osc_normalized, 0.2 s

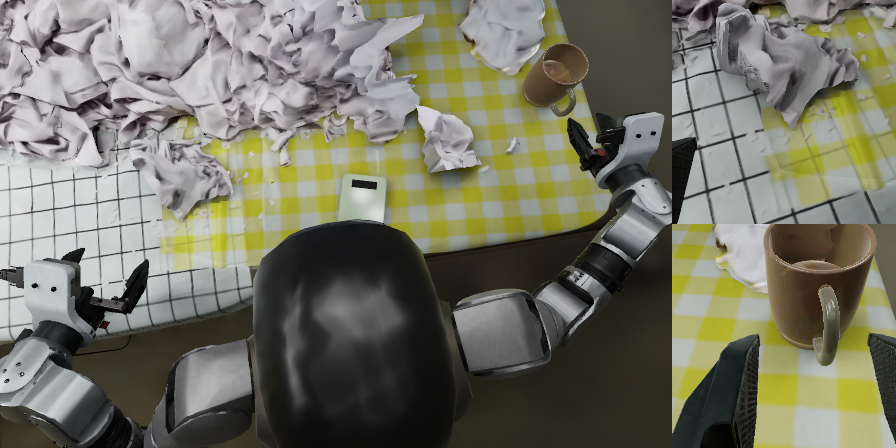R 260 -418 119, 93 0 -36, 0 -100 -2, 41. L 166 283 186, 77 -29 -57, -35 -94 1, 82. Camera 47 11 755, 19 -4 -98, -18 -98 0

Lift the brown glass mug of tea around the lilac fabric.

[0.108, -0.024, -0.080, 0.005, 0.167, -0.034, -0.37, 0.000, 0.000, 0.000, 0.000, 0.000, 0.000, -1.00]
